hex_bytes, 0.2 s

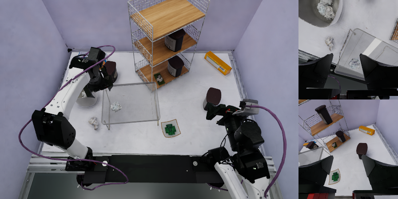R 283 653 337, -2 9 100, 96 26 -1, 91. L -251 739 465, -16 94 31, 88 -1 47, 77. Camera 940, -1 87 49, 100 2 0

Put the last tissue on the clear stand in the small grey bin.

8008008008008008000006D786E76884F7E5765272
